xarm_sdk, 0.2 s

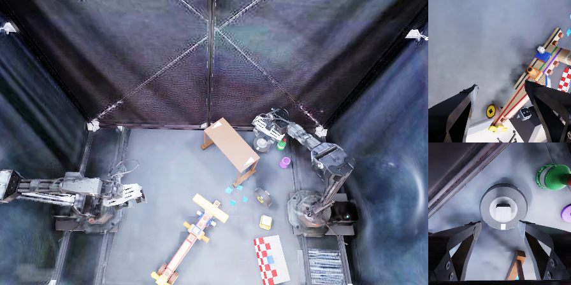R 342 -265 84, 1 3 -100, -61 -79 -3, 53. L -1 269 183, 0 -42 -91, 19 -89 41, 57. Camera -228 6 1245, 42 -3 -91, 1 -100 3
right.set_servo_cartesian([342.1, -264.7, 83.7, -178.3, 0.3, -37.9])
right.set_gripper_position(736)
left.set_servo_cartesian([-0.6, 268.8, 182.8, 155.4, 5.0, 10.0])
left.set_gripper_position(803)

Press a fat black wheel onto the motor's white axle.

right.set_servo_cartesian([339.7, -267.5, 75.7, -179.7, 0.4, -37.4])
right.set_gripper_position(725)
left.set_servo_cartesian([-0.6, 268.7, 182.8, 155.4, 4.9, 10.0])
left.set_gripper_position(799)
